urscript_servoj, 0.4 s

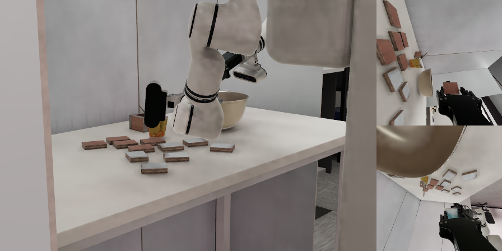R joints 32 114 -68 -49 79 89 69, 354 -43 170, 9 91 -41, -99 3 -15, 40. L joints -2 -120 -46 -43 0 -62 84, 333 4 171, 68 -73 10, -15 0 99, 61. Camera -524 913 326, 68 -70 -21, -72 -70 0
servoj([0.5530, 1.9869, -1.1867, -0.8519, 1.3759, 1.5588, 1.2125]) # right
rq_move(90) # right
servoj([-0.0340, -2.0903, -0.8070, -0.7573, -0.0084, -1.0808, 1.4712]) # left
rq_move(5) # left

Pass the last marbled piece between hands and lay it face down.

rq_move(119) # right
servoj([-0.0840, -2.1267, -0.8238, -0.7650, -0.0177, -1.0090, 1.4703]) # left
rq_move(0) # left
